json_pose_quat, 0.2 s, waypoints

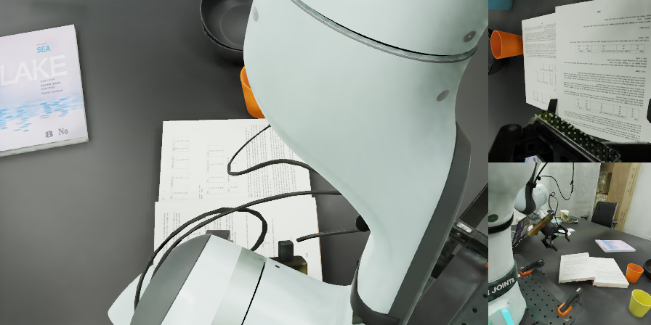R 384 181 143, 42 -58 -70, -51 49 -71, 88. Camera 152 389 823, 40 -42 -81, -72 -70 0
{"arm": {"position": [0.384, 0.181, 0.143], "rotation": [0.097, -0.338, 0.858, -0.374], "gripper": 0.088}}

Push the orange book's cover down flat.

{"arm": {"position": [0.392, 0.198, 0.142], "rotation": [0.104, -0.348, 0.858, -0.363]}}
